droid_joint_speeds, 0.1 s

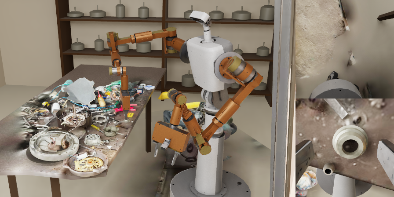R joints 2 70 6 -85 83 82 90, 442 -124 41, 0 0 -100, -18 -98 0, 52. L joints 40 101 -104 -117 15 136 -36, 429 457 61, 26 1 -97, 62 -77 16, 84. Camera 954 1676 832, -32 -88 -34, -94 34 0

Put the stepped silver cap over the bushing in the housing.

[-0.01, 0.00, -0.01, 0.01, -0.01, -0.02, 0.00, 0.39, 0.00, 0.00, 0.00, 0.00, 0.00, 0.00, 0.00, 0.01]
